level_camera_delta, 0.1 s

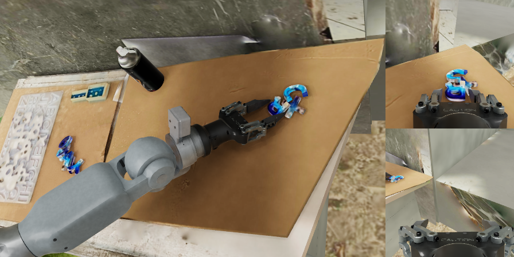R 372 481 46, -26 58 77, 95 -1 32, 101. L -139 686 359, 74 50 46, 58 -12 -80, 51. Camera 704, -40 82 42, 90 44 0

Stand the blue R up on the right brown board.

L500500500499500500479
